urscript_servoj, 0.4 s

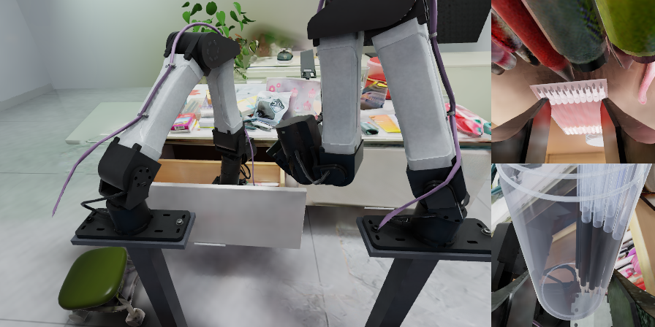R joints 62 117 17 76 56 65, 265 -26 475, 97 6 -23, -11 -72 -69, 51. L joints -27 143 60 -10 -9 76, 297 178 274, 4 16 -99, -98 22 0, 38. Camera -320 11 819, 84 9 -54, 8 -100 -4
servoj([1.0779, 2.0495, 0.3045, 1.3290, 0.9746, 1.1306]) # right
rq_move(106) # right
servoj([-0.4712, 2.4895, 1.0454, -0.1722, -0.1581, 1.3190]) # left
rq_move(144) # left

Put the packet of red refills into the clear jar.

rq_move(148) # right
servoj([-0.4773, 2.3058, 0.9974, -0.3201, -0.1650, 1.2821]) # left
rq_move(188) # left
